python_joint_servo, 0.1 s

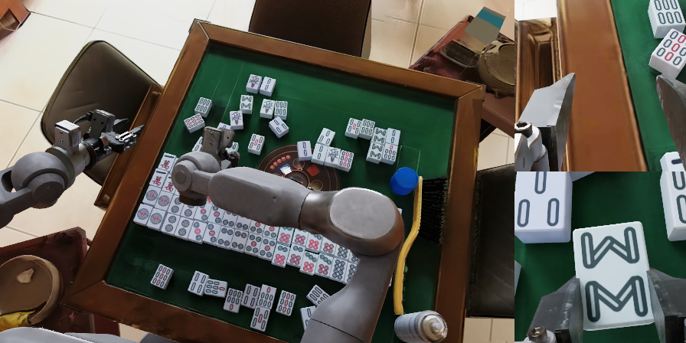R joints -149 -80 100 88 143 3 67, 584 66 27, 59 1 -81, 2 -100 0, 34. L joints -21 -8 66 -121 -96 18 -29, 549 301 131, 81 -14 -57, -17 -99 0, 44. Camera 148 -132 992, 38 10 -92, 26 -96 0
right.servo_j([-2.594, -1.391, 1.737, 1.540, 2.503, 0.044, 1.168])
right.gripper.move(0.034)
left.servo_j([-0.373, -0.134, 1.146, -2.113, -1.674, 0.318, -0.513])
left.gripper.move(0.044)

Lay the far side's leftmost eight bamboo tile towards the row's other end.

right.servo_j([-2.583, -1.380, 1.741, 1.545, 2.511, 0.031, 1.166])
right.gripper.move(0.022)
left.gripper.move(0.045)
